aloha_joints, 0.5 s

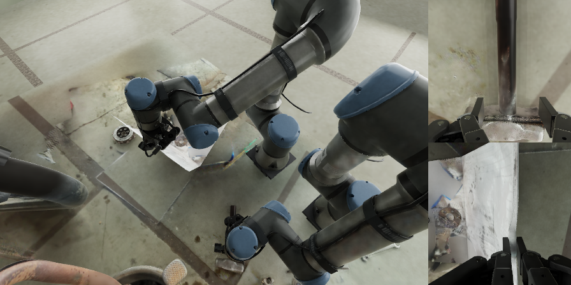R joints -103 -86 -119 -62 83 -121, 399 -425 263, 3 -12 -99, 95 30 -1, 9. L joints -92 -104 -138 -28 90 131, 384 24 62, 0 0 -100, -73 68 0, 60. Camera 472 21 941, -32 -41 -86, -79 61 0
[-1.598, -1.817, -2.407, -0.488, 1.569, 2.280, 0.69, -1.794, -1.508, -2.068, -1.078, 1.456, -2.120, 0.10]

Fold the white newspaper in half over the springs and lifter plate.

[-1.598, -1.817, -2.407, -0.488, 1.569, 2.280, 0.69, -1.951, -1.269, -2.196, -1.173, 1.453, -2.207, 0.00]
